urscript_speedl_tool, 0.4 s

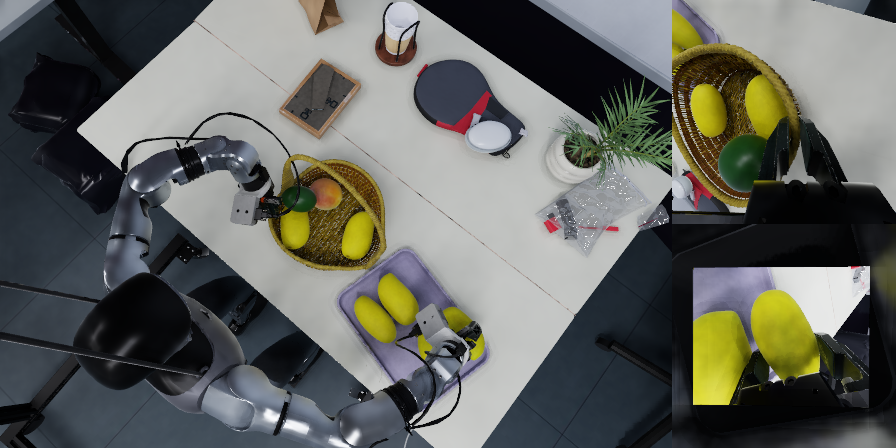R 260 1016 54, 48 80 38, 64 -61 47, 56. L -139 1001 301, 24 89 -38, -92 34 22, 11. Camera 1075, 0 96 27, 100 0 0

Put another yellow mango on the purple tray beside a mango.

speedl(in_tool([-0.005, -0.004, 0.027, -0.01, 0.00, 0.00]), a=5) # right
rq_move(188) # right
speedl(in_tool([0.000, 0.000, 0.000, 0.00, 0.00, 0.00]), a=5) # left
rq_move(255) # left
